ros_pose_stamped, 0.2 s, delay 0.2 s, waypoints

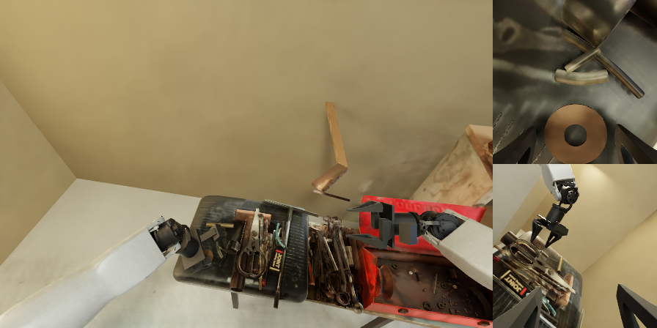R 477 -204 309, 4 100 -5, 74 0 67, 63. L 477 196 105, 14 -32 -94, -92 -39 0, 65. Base. Camera 157 61 862, 69 0 -72, 1 -100 0
right_pose: {position: {x: 0.4772, y: -0.2041, z: 0.3091}, orientation: {x: -0.304, y: -0.656, z: -0.637, w: 0.268}}
right_gripper: {position: 0.0635}
left_pose: {position: {x: 0.4772, y: 0.1961, z: 0.1051}, orientation: {x: 0.821, y: -0.542, z: 0.150, w: 0.096}}
left_gripper: {position: 0.0652}
base: {forward: 0.0000, left: 0.0000, turn_left: 0.000}

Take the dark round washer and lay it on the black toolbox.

right_pose: {position: {x: 0.4772, y: -0.2041, z: 0.3091}, orientation: {x: -0.304, y: -0.654, z: -0.639, w: 0.268}}
right_gripper: {position: 0.0641}
left_pose: {position: {x: 0.4717, y: 0.1933, z: 0.1127}, orientation: {x: 0.821, y: -0.543, z: 0.144, w: 0.096}}
left_gripper: {position: 0.0660}
